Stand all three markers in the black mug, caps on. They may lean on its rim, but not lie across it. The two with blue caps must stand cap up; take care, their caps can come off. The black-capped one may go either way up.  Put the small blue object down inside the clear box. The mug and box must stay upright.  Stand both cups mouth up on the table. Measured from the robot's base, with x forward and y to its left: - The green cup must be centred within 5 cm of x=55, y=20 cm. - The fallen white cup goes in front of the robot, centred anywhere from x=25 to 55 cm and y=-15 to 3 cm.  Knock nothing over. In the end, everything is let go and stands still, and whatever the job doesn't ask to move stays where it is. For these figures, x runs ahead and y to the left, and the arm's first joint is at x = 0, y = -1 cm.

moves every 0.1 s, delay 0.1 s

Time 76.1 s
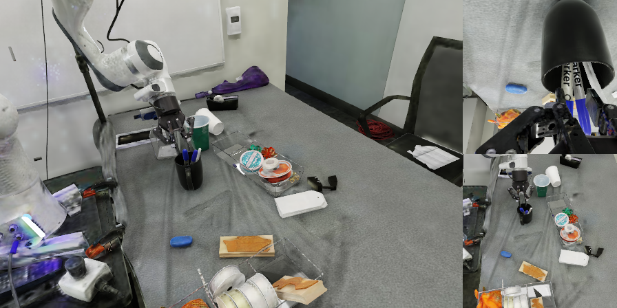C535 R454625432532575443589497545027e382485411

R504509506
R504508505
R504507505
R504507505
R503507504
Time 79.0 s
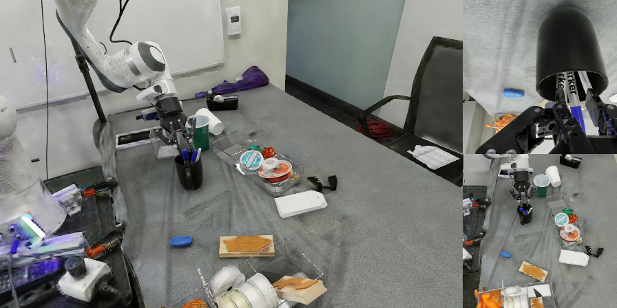C535 R455627435532576444589496545027e382485411

R489454515
R489451509502497508519
R490454502505493515519
R493464492508489521517
R495472483510488523508
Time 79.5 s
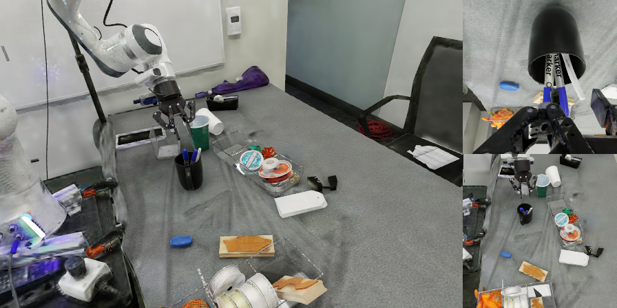C535 R456615440531579448587499549042e379483406

R495480479512486524500
R494486479513485524500
R493490478514484523500
R493492477515483522500
R493494473515482522500
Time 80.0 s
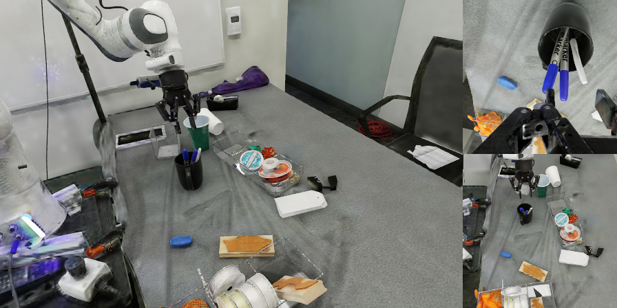C535 R459608433513592463575515564046e375479394

R493496470515482522500
R493499464516482521500
R493502460516482521500
R492502471512486515500
R492505471511487514500
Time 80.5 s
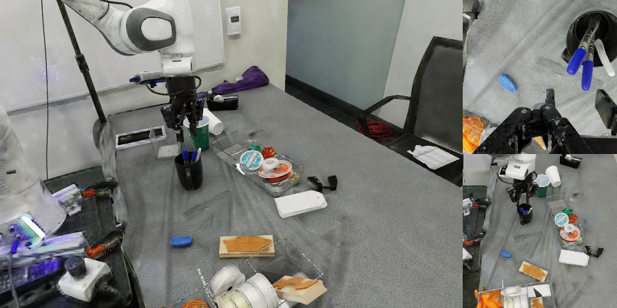C535 R461608418496597478556521580046e374478387

R491507471511487514500
R491508472511488514500
R493512466510487515500
R493516463510487516500
R493517466509487515500
